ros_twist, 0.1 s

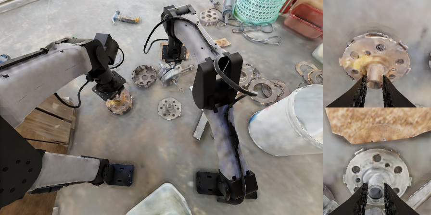R 497 -4 45, 14 4 -99, 1 -100 -4, 23. L 292 218 85, 7 11 -99, 82 -57 -1, 23. Camera 57 -4 554, 38 6 -92, 8 -100 -3

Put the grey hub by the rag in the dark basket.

right_twist: {linear: {x: 0.000, y: 0.000, z: 0.000}, angular: {x: 0.00, y: 0.00, z: 0.00}}
right_gripper: {position: 0.000}
left_twist: {linear: {x: -0.008, y: -0.014, z: -0.013}, angular: {x: 0.00, y: 0.00, z: 0.00}}
left_gripper: {position: 0.000}
